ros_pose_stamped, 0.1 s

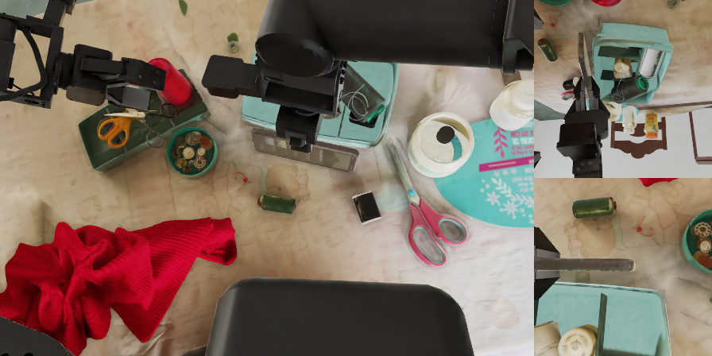R 323 61 81, -19 3 -98, 97 -17 -19, 11. L 350 245 199, -4 -87 -50, -2 -50 87, 102. Camera 138 -2 864, 15 14 -98, 8 -99 -13
right_pose: {position: {x: 0.3231, y: 0.0614, z: 0.0808}, orientation: {x: -0.762, y: -0.641, z: 0.062, w: 0.072}}
right_gripper: {position: 0.0110}
left_pose: {position: {x: 0.3497, y: 0.2454, z: 0.1995}, orientation: {x: 0.865, y: -0.018, z: -0.014, w: 0.502}}
left_gripper: {position: 0.1023}

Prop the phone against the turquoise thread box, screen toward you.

right_pose: {position: {x: 0.3230, y: 0.0612, z: 0.0804}, orientation: {x: -0.762, y: -0.640, z: 0.062, w: 0.074}}
right_gripper: {position: 0.0000}
